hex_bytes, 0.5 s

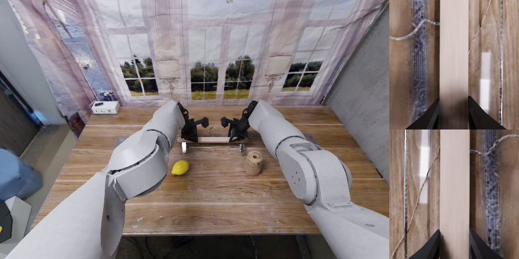R 181 736 622, -42 91 0, 0 0 100, 28. L 6 737 621, 43 90 1, 0 1 -100, 28. Base. Camera 788, 0 73 68, 100 0 0

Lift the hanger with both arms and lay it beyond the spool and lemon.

8087F681C7FC80B801CC58068007FA7F27FA805CD2800800800
